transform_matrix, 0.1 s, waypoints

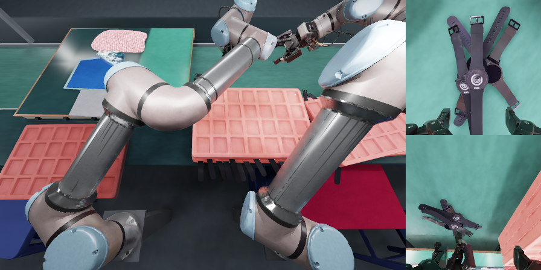R 737 -328 171, -5 77 -64, -100 -6 0, 87. L 814 -146 77, 21 2 -98, 79 58 18, 76. Camera 120 0 649, 40 0 -91, -1 -100 0
right matrix: 0.035 -0.998 -0.050 0.737 -0.637 -0.061 0.769 -0.328 -0.770 0.005 -0.638 0.171; gripper: 0.087
left matrix: -0.573 0.793 0.207 0.814 0.813 0.581 0.025 -0.146 -0.100 0.182 -0.978 0.077; gripper: 0.076

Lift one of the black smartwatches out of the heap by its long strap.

right matrix: 0.026 -0.999 -0.038 0.738 -0.638 -0.046 0.769 -0.329 -0.770 0.004 -0.638 0.171
left matrix: -0.577 0.791 0.205 0.818 0.811 0.584 0.027 -0.146 -0.098 0.182 -0.978 0.065; gripper: 0.046
